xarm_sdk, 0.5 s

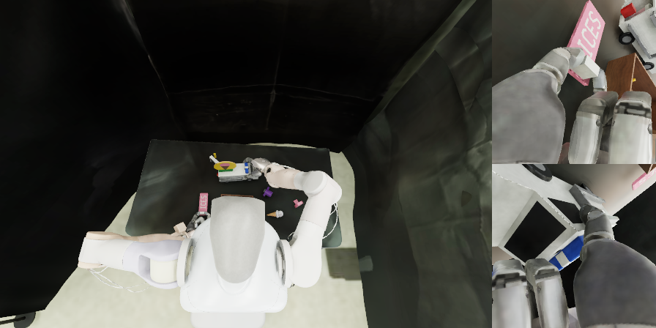R 499 -46 79, -5 58 -81, -100 -10 -1, 73, tips -57 -57 202, -56 -147 200, -22 -78 98, -3 -80 91, 16 -86 80. L 251 197 59, 98 2 -21, 2 -100 1, 21, tips -42 81 194, -41 113 195, -25 78 97, -3 80 94, 15 86 83. Camera -11 -22 1219, 44 -1 -90, 1 -100 2
right.set_servo_cartesian([498.9, -46.0, 79.1, -179.3, 35.5, -84.1])
right.set_gripper_position(650)
right.move_thumb(-57.0, -56.9, 201.6)
right.move_index(-56.1, -147.1, 200.2)
right.move_middle(-21.8, -78.4, 97.5)
right.move_ring(-2.5, -79.6, 90.8)
right.move_little(15.6, -85.7, 80.4)
left.set_servo_cartesian([251.0, 197.4, 58.8, 177.8, -77.6, 3.2])
left.set_gripper_position(184)
left.move_thumb(-42.2, 81.3, 194.0)
left.move_index(-41.4, 112.8, 194.8)
left.move_middle(-24.6, 78.5, 97.5)
left.move_ring(-2.8, 80.0, 93.5)
left.move_little(15.0, 85.6, 82.9)

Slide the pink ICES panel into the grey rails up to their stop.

right.set_servo_cartesian([498.9, -45.9, 79.2, -179.4, 35.5, -84.2])
right.set_gripper_position(481)
right.move_thumb(-57.0, -56.6, 201.6)
right.move_index(-56.0, -146.8, 200.3)
left.set_servo_cartesian([242.4, 204.4, 91.9, -64.3, -66.3, -128.5])
left.set_gripper_position(16)
left.move_index(-41.3, 112.4, 194.7)
left.move_ring(-2.8, 80.1, 93.4)
